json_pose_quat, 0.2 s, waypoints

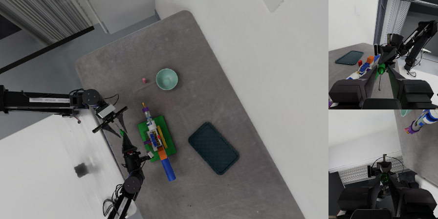R 246 30 228, 20 98 2, -26 7 -96, 19. L 242 45 227, 19 -98 -11, -96 -21 21, 28. Camera 413 -17 936, 5 10 -99, 88 -47 0
{"right": {"position": [0.246, 0.030, 0.228], "rotation": [0.712, -0.682, 0.164, 0.025], "gripper": 0.019}, "left": {"position": [0.242, 0.045, 0.227], "rotation": [0.477, 0.621, -0.412, 0.467], "gripper": 0.028}}

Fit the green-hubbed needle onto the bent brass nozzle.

{"right": {"rotation": [0.716, -0.678, 0.165, 0.023], "gripper": 0.000}, "left": {"rotation": [0.480, 0.621, -0.409, 0.467], "gripper": 0.026}}
